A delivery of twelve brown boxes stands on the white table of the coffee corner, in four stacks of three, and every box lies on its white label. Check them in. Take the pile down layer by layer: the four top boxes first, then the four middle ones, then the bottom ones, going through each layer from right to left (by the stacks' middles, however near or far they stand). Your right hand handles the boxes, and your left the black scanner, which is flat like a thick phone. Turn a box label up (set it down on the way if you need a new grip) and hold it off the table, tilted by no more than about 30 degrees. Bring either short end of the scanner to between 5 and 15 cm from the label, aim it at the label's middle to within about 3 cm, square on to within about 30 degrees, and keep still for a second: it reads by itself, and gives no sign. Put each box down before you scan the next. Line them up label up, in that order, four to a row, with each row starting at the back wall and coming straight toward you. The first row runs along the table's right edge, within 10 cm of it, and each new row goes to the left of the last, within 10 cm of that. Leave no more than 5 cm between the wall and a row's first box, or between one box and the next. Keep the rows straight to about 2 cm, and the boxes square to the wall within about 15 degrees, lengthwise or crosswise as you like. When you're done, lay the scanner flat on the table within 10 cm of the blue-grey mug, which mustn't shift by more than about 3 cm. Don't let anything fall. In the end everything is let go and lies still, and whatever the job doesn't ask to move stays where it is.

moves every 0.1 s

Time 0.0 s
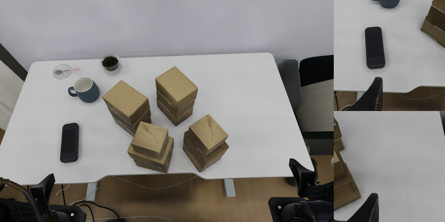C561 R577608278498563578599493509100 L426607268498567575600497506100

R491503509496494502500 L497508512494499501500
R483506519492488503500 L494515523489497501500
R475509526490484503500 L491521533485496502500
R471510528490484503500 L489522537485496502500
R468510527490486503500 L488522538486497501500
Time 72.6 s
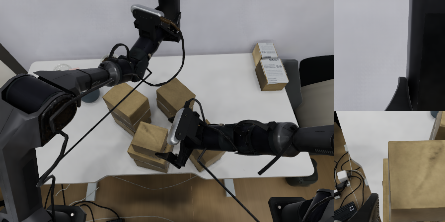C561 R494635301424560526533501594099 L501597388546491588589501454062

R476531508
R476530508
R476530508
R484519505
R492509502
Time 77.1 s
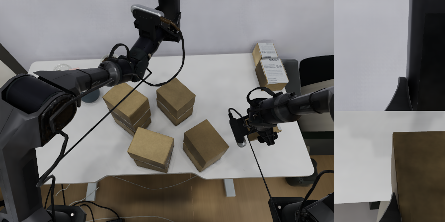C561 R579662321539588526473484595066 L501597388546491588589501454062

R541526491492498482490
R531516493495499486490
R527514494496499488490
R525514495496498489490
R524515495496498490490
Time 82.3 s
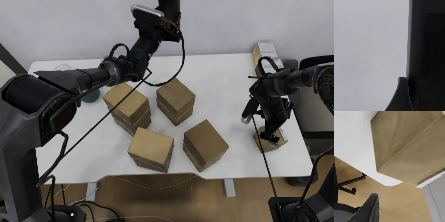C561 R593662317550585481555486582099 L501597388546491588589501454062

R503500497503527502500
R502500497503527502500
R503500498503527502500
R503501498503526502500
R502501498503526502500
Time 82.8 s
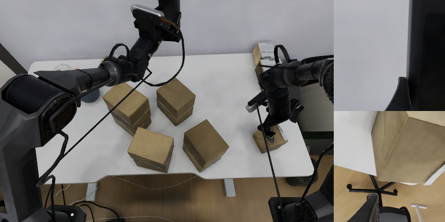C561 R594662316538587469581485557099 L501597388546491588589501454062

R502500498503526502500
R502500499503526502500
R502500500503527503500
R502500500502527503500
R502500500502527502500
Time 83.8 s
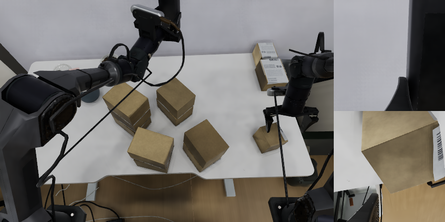C561 R595661316505591458599489489099 L501597388546491588589501454062

R501499502502527502500
R501499502501526502500
R502499503501526503500
R502500503501526503500
R502500503501527503500
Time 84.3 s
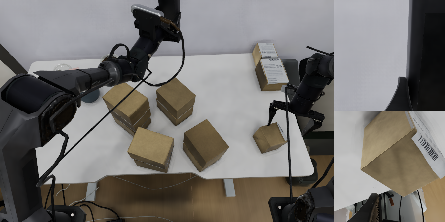C561 R596661317488591461589493456099 L501597388546491588589501454062

R502500503501527503500
R502499503501527503500
R502499504501527503500
R502499504500526503500
R503499504500526503500
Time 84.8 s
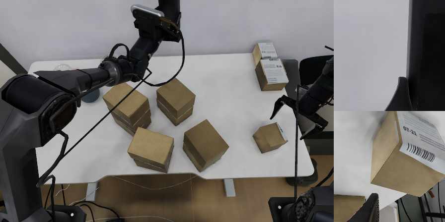C561 R596660318472591469568496427099 L501597388546491588589501454062

R503499504500527503500
R503499504500527503500
R503499504500527503500
R503500504500527503500
R502500502500519502500
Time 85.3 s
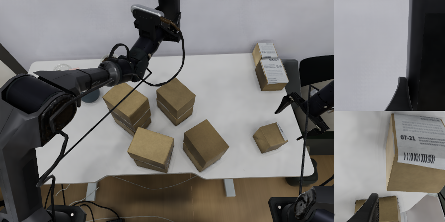C561 R597660320459589480539498408099 L501597388546491588589501454062

R501500502501510501500
R500500501501504500500
hold
hold
hold
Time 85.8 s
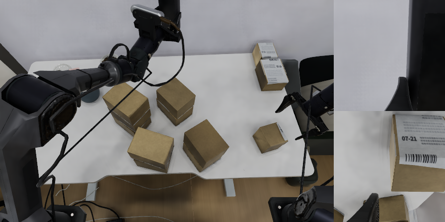C561 R597660321457589483535499406099 L501597388546491588589501454062

hold
hold
hold
hold
hold
R498511497500503500500
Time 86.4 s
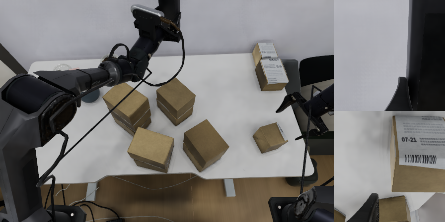C561 R597660320457589484533499406099 L501597388546491588589501454062

R495523495500505500500
R493532494500505500500
R491537494499504500500
R490538495
R489538496
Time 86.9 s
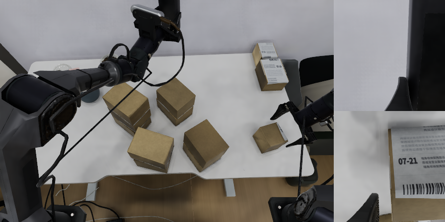C561 R595672318457589487525498403099 L501597388546491588589501454062

R488537497
R487537497
R490525497
R493514498
R495506498500497501460
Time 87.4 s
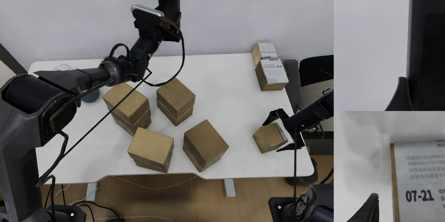C561 R592682318457589487525498403092 L501597388546491588589501454062

R496504498500497501460
R496504498500497501460
R496504497499498501477
R497504497499498501477
R498503498500498501477
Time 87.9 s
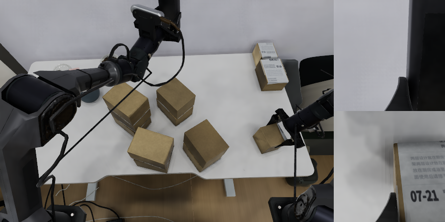C561 R592682318457589488526499403069 L501597388546491588589501454062

R497492499501497499490
R496480500502495497490
R493479504505491492490
R493479510509488488490
R494484514512486485490
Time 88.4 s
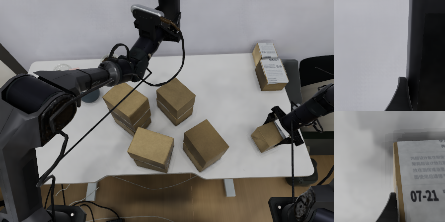C561 R588677318465593489537502407069 L501597388546491588589501454062

R494487515513486485490
R494487515514485485490
R494487516515485484490
R495487517516485484490 L513502497498504499490
R495487518517485484490 L527504494496508498490
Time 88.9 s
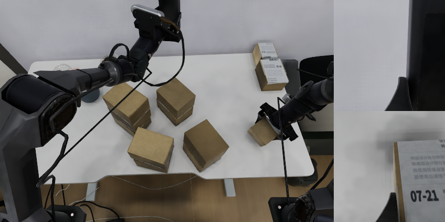C561 R584674322485599500557509418069 L502597387547491588588500453062

R494486519518486485490 L539506490494511496490
R493486519518486486490 L546508487494513496490
R492485520519486488490 L546512486493513496490
R491485520519486489490 L544514486492512497490
R490485520520485489490 L543514486492511497490
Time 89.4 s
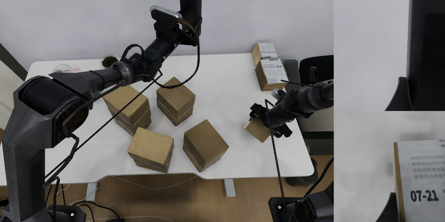C561 R580672326499598520574514434069 L518599383560495580579492440062

R490485521520484489490 L542513485492511497490
R490485521521484489490 L542512484492511497490
R490484521521484489490 L541512483492511498490
R490483521521484489490 L541512481492510498490
R490482521521485490490 L540513480491510498490
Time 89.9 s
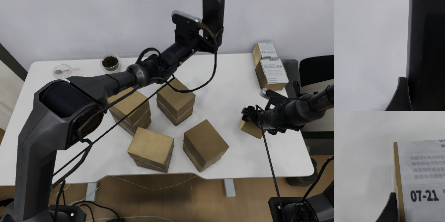C561 R576670331505591542589515458069 L534603377571500571570483430062

R489482521521485490490 L540514480491509499490
R488483521521485489490 L539514479491509499490
R486485520521484489490 L538514478491509499490
R486485519520485489490 L538514478491509499490
R491487515515490493490 L526511485494506500490
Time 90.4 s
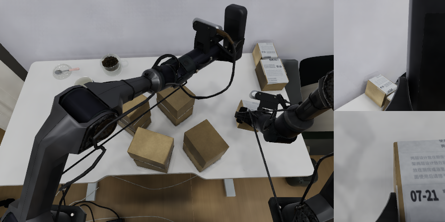C561 R571667336505577563598510480069 L549607369579506561560474425062

R492487514514491494490 L523510486494505500490
R492488513514491494490 L521509487495504500490
R492488513514491494490 L522509487494504499490
R492489512511493496490 L517507489496503500490
R492489511510493497490 L515507490496503500490
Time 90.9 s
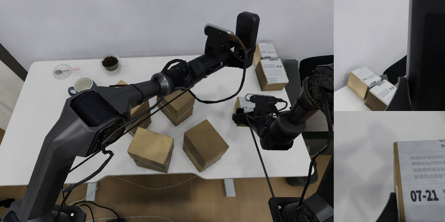C561 R570666338505568573599503491069 L557609364582509557556470423062

R493490509510494498490 L513507491497502500490
R493490509510494498490 L512506492497502500490
R493489508509494498490 L511506492497502500490
R493489508508495499490 L511506493497502500490
R493490508508495499490 L510505494497501500490
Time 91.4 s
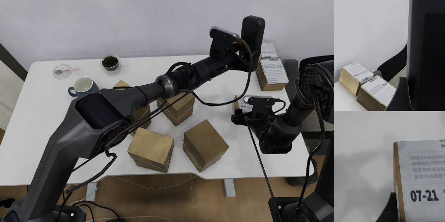C561 R569665340502563578600500497069 L560611362583510554555468423062

R493491508508495499490 L510506494497501500490
R493490507507495499490 L509505494497501500490
R494490507506497500490 L507505495
R494491506505498501490 L505504497
R495492506504498501490 L504503499
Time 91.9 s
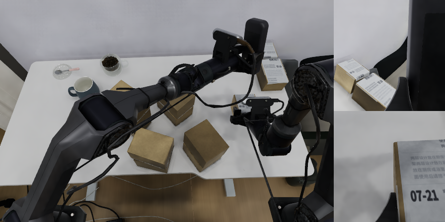C561 R568664340501560580600499500069 L562611360584511553554466423062

R496492506504499501490 L503503499
R497492506504499501490 L503502499
R497492505504499501490 L503503499
R497494504503499501490 L503502499
R498496503 L502502499
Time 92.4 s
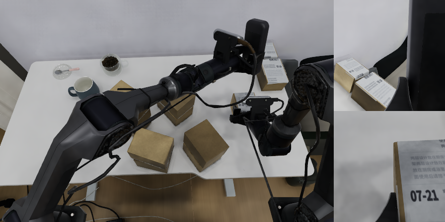C561 R567663341500558582600499501069 L563612360584512553554466423062

R499497502
R500498501
hold
hold
hold
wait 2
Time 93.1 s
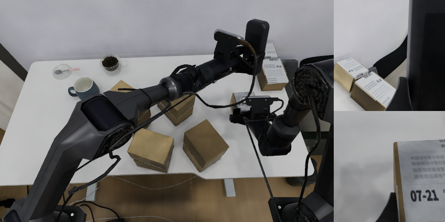C561 R566663342499557582600499502069 L563612360584512553554466423062

hold
hold
hold
hold
hold
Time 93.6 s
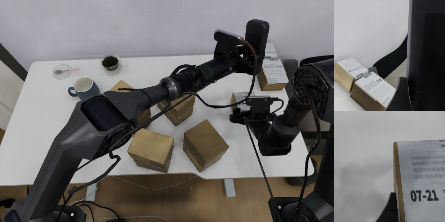C561 R566663342499557582600499502069 L563612360584512553554466423062

hold
hold
hold
R512503506 L490499509501498500490
R523505511 L480497518503496500490
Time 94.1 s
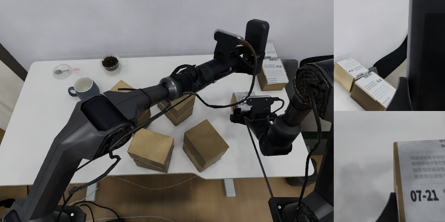C561 R568663342499557582600500502069 L562613360584512554554466423062

R533508515501500499490 L471496526504494500490
R536510518 L465493531505493499490
R536511518502499498490 L463488531505492499490
R536512518503499498490 L464485529506493498490
R537512517503499499490 L464484526507493498490
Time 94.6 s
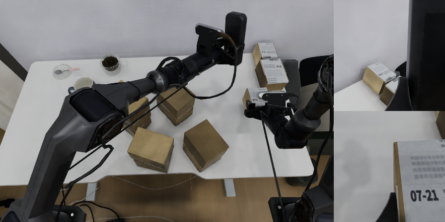C561 R582666349499555583600500501069 L549613372578511562562470428062

R537512517503499499490 L466485524507493498490
R537512516503499499490 L465486523507493499490
R537512516503499499490 L464486523506493499490
R537512515503499499490 L462486523506492499490
R538512515503499499490 L462486523506492499490
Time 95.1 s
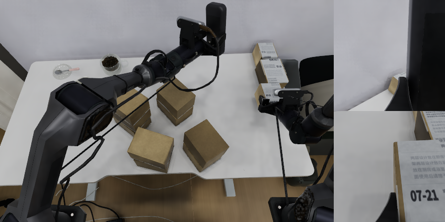C561 R597669356499550587600501501069 L535611381572507569569474432062

R538513514503499499490 L461486522507492499490
R538514514503499499490 L461486521507492500490
R535517513502500499490 L460486520507491500490
R533520512502500499490 L460486519506491500490
R521522509 L462487516506492500490
